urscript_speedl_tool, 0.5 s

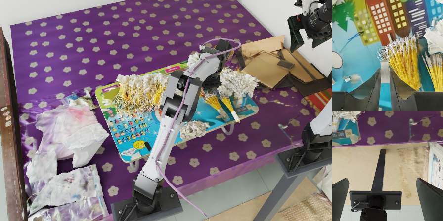R 482 675 836, -15 90 41, 95 2 31, 87. L 167 910 842, -5 90 44, 100 0 10, 10. Camera 977, 0 78 63, 100 0 0

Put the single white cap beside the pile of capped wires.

speedl(in_tool([0.000, 0.000, 0.000, 0.00, 0.00, 0.00]), a=5) # right
rq_move(0) # right
speedl(in_tool([0.035, 0.000, 0.109, -0.26, 0.01, 0.52]), a=5) # left
rq_move(248) # left
